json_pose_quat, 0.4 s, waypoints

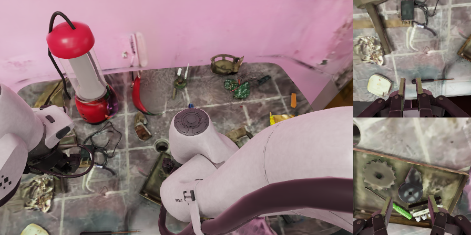R 360 -102 56, -1 -1 -100, -29 -96 1, 64. L 360 215 196, 1 0 -100, -4 -100 0, 22. Camera 110 -43 850, 50 -5 -86, -11 -99 0
{"right": {"position": [0.360, -0.102, 0.056], "rotation": [0.003, 0.989, -0.148, -0.003], "gripper": 0.064}, "left": {"position": [0.360, 0.215, 0.196], "rotation": [0.001, -1.000, 0.018, -0.003], "gripper": 0.022}}

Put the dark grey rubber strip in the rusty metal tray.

{"right": {"position": [0.417, -0.259, 0.096], "rotation": [0.000, 0.988, -0.154, -0.003], "gripper": 0.045}, "left": {"position": [0.361, 0.215, 0.196], "gripper": 0.021}}
